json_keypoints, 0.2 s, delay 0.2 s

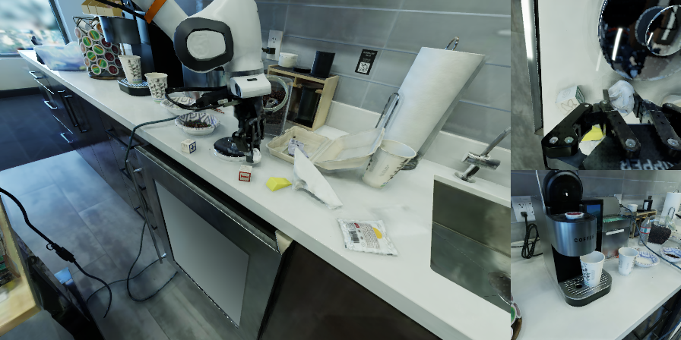R 592 -388 31, 5 -21 -98, 98 20 1, 33. Camera 207 -676 326, 66 47 -58, 63 -77 10
{"arm": {"points": [585.6, -363.5, 148.2, 565.6, -393.4, 30.7, 617.7, -382.9, 31.1]}}

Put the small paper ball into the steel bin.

{"arm": {"points": [603.4, -294.0, 227.8, 606.9, -323.6, 111.2, 625.6, -316.5, 111.6]}}
